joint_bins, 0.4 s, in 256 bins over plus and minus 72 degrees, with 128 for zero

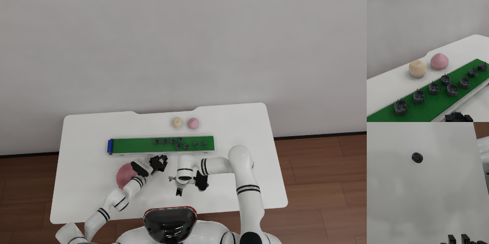R joints 78 98 -159 -84 81 61 189, 237 -23 93, -6 10 -99, -97 22 9, 13. L joints -11 -106 136 78 -9 -7 -22, 395 46 83, 64 -55 -54, -65 -76 0, 23. Camera 65 -43 1296, 40 -2 -92, -8 -100 -1

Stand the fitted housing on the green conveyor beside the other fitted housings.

123 122 123 122 122 126 64 63 104 112 119 88 126 141 125 71
